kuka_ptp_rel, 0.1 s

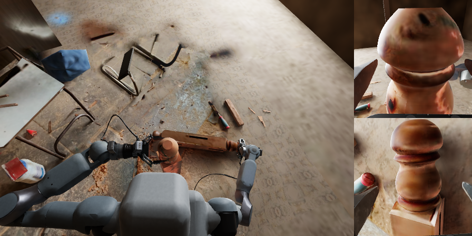R joints -59 63 49 76 113 -15 63, 463 -526 127, 41 -6 -91, -90 12 -41, 101. L joints 14 -2 26 -136 -82 -5 38, 268 -2 682, 6 -100 -1, -100 -6 -2, 101. Camera 17 -46 1462, 47 0 -88, 0 -100 1

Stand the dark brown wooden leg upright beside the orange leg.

L: PTP_REL {A1 0.30, A2 2.98, A3 0.49, A4 0.74, A5 -1.13, A6 -2.03, A7 3.12}
L: GRIP(101.4)
